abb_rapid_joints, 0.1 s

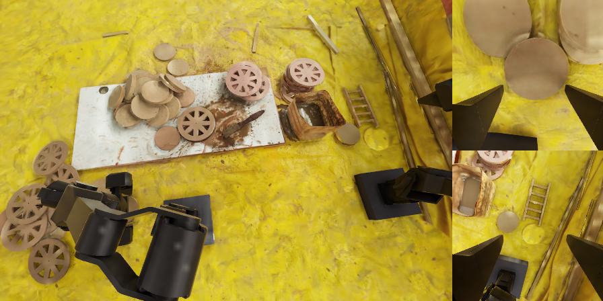R joints -18 66 70 -79 -9 -32, 212 -351 210, 28 8 -96, 25 -97 0, 86. L joints 68 72 29 -41 -3 -24, 60 483 14, -2 12 -99, 100 3 -1, 85. Camera 14 189 609, 30 -3 -95, -13 -99 -1
T_ROB_R: MoveAbsJ [-18.4,66.4,70.0,-79.0,-9.4,-31.7], vmax, fine, tool0;
T_ROB_R: g_MoveTo 86.0;
T_ROB_L: MoveAbsJ [67.9,72.0,29.1,-41.2,-3.3,-23.8], vmax, fine, tool0;
T_ROB_L: g_MoveTo 85.0;

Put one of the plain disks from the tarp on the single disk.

T_ROB_R: g_MoveTo 85.8;
T_ROB_L: MoveAbsJ [68.7,74.2,28.8,-38.7,-3.0,-22.9], vmax, fine, tool0;
T_ROB_L: g_MoveTo 83.8;
